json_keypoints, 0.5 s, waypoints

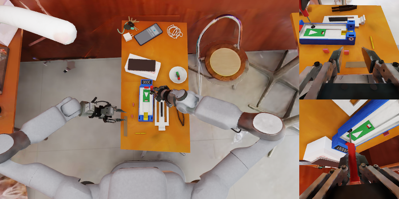R 511 -46 98, 43 51 -74, -77 64 0, 16. L 369 104 90, -3 -81 -59, -100 3 0, 39. Camera 118 -30 1391, 25 0 -97, -1 -100 0
{"right": {"points": [459.9, -107.6, 187.5, 525.1, -57.2, 98.4, 497.8, -34.4, 98.4]}, "left": {"points": [372.3, 201.3, 160.4, 339.1, 105.3, 90.0, 398.4, 103.3, 89.8]}}

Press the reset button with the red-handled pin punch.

{"right": {"points": [459.8, -107.0, 183.8, 519.0, -52.3, 94.4, 503.8, -39.3, 94.5]}, "left": {"points": [373.5, 200.2, 162.4, 339.3, 105.4, 90.6, 399.7, 103.0, 90.5]}}
